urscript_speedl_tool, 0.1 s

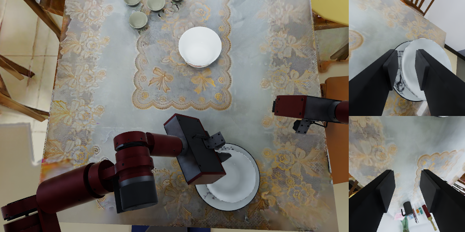R 253 628 176, -27 91 31, -95 -30 4, 36. L 93 652 74, 67 75 3, 36 -29 -89, 25. Camera 787, -3 97 24, 100 3 0

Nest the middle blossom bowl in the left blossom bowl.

speedl(in_tool([-0.192, 0.126, 0.140, 0.06, -0.58, -0.03]), a=5) # right
rq_move(136) # right
speedl(in_tool([0.040, -0.054, -0.198, 0.06, 0.00, 0.03]), a=5) # left
rq_move(154) # left
